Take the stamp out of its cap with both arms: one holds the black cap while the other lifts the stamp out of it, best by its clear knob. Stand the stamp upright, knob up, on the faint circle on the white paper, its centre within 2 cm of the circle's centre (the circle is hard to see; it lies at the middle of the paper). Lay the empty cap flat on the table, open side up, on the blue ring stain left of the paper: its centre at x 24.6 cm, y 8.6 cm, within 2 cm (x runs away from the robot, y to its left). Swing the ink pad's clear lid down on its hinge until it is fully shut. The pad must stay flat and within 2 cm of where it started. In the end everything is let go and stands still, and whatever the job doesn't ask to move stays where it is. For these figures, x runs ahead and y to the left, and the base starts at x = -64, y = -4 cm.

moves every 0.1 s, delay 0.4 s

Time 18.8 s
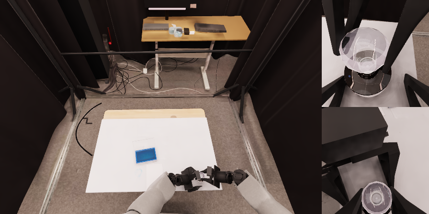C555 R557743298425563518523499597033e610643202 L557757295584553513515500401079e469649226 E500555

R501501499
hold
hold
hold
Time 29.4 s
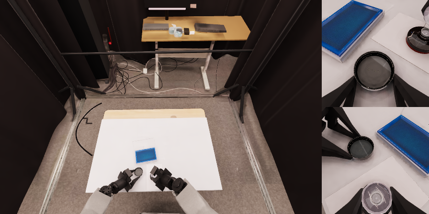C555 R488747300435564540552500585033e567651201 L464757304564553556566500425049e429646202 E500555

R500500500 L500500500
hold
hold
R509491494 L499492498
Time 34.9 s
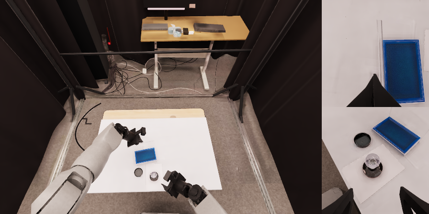C555 R501725294436564542554499584059e579641184 L466733347555583502515492401000e424631255 E500555

L504521475502498500500
L503521480502498500500
L503520487502497500500
L503519490502497500500
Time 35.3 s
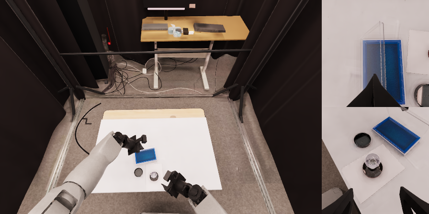C555 R501725294436564542554499584059e579641184 L468734336556583505517495402000e418633243 E500555

L505516493503498500500
L505514495503498500500
L503511496
L503508498
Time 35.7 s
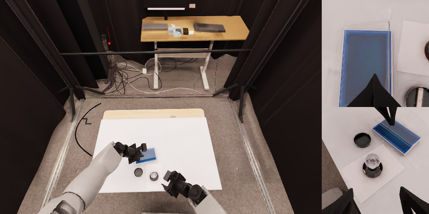C555 R501725294436564542554499584059e579641184 L468743329555583510521497402000e419635237 E500555

L502504501
L502503502
L501493501
L500483501
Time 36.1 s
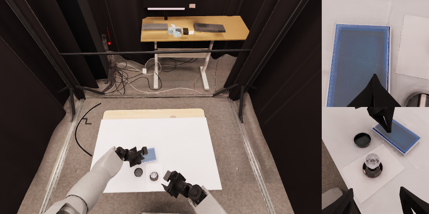C555 R501725294436564542554499584059e579641184 L468747327555583513523500403000e421636236 E500555

L492464499
L481453497
L470452495
L466457495
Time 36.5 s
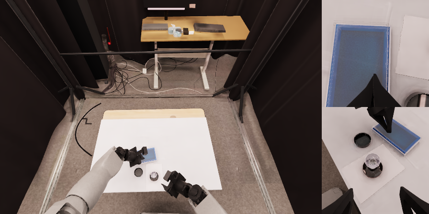C555 R501725294436564542554499584059e579641184 L469746327555582513523500403000e420636235 E500555

L480477494
L492494495
L502502497
L505502497
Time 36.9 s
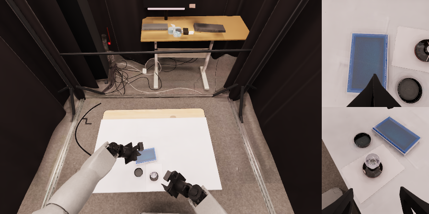C555 R501725294436564542554499584059e579641184 L463728327555582514524501403000e409633228 E500555

L503501500
hold
hold
hold
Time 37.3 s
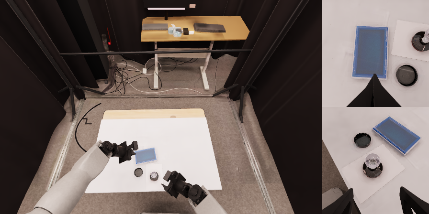C555 R501725294436564542554499584059e579641184 L458724327555583514524501403000e403630226 E500555

hold
L496493499500500500540
L492487498500500500540
L489485496500500500540
L484484497500500501531
L488491497500500501518
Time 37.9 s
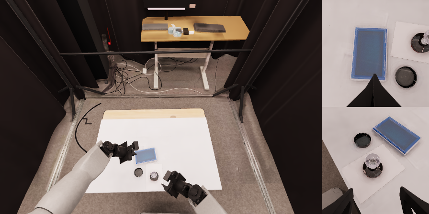C555 R501725294436564542554499584059e579641184 L459725326555582514524501403004e403630226 E500555

L494497498500500500508
L497501499
L499501499
hold
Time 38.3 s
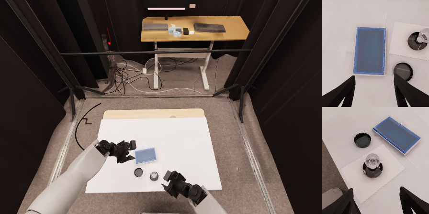C555 R501725294436564542554499584059e579641184 L456719326555583514523501403055e400628224 E500555

hold
hold
hold
hold
hold
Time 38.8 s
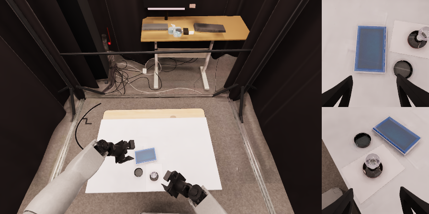C555 R501725294436564542554499584059e579641184 L455718325555583514524501403059e399628224 E500555

hold
hold
hold
hold
